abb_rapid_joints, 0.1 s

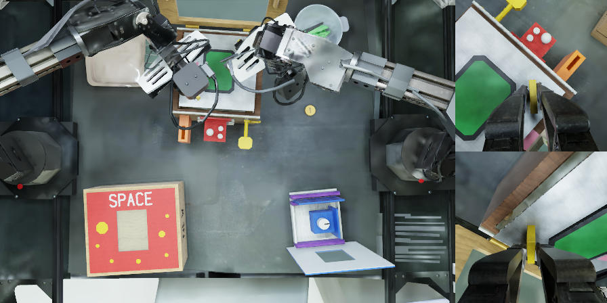R joints -25 11 5 -12 53 -149, 238 -42 165, 30 26 -92, -65 76 0, 8. L joints 34 11 6 -33 71 92, 136 65 171, -40 -34 -85, -65 76 0, 8. Camera -10 6 886, 3 -2 -100, -1 -100 2
T_ROB_R: MoveAbsJ [-25.5,10.6,4.6,-11.6,52.7,-149.3], vmax, fine, tool0;
T_ROB_R: g_MoveTo 8.0;
T_ROB_L: MoveAbsJ [33.7,11.2,6.1,-33.2,71.4,92.0], vmax, fine, tool0;
T_ROB_L: g_MoveTo 7.8;

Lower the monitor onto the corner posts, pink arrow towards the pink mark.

T_ROB_R: MoveAbsJ [-25.6,11.2,4.8,-11.9,51.6,-149.5], vmax, fine, tool0;
T_ROB_R: g_MoveTo 0.0;
T_ROB_L: MoveAbsJ [33.7,10.8,7.5,-33.3,69.4,92.2], vmax, fine, tool0;
T_ROB_L: g_MoveTo 0.0;
